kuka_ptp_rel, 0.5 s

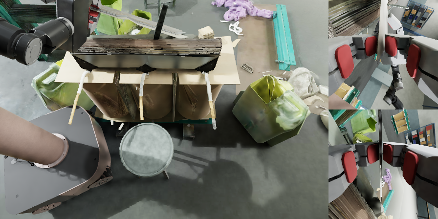R joints -64 116 -145 44 37 -15 80, 527 203 780, 39 84 -39, 51 16 85, 10. L joints -62 -11 128 -102 -15 -42 -129, 419 265 821, 47 -82 -32, 45 -9 89, 10. Camera 502 -482 1174, 16 42 -89, 90 -42 -3

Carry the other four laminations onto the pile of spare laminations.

R: PTP_REL {A1 0.91, A2 0.38, A3 -2.19, A4 -3.24, A5 2.60, A6 4.21, A7 4.55}
R: GRIP(9.8)
L: PTP_REL {A1 -18.40, A2 -2.19, A3 8.46, A4 10.16, A5 16.08, A6 -4.41, A7 -15.19}
L: GRIP(9.8)
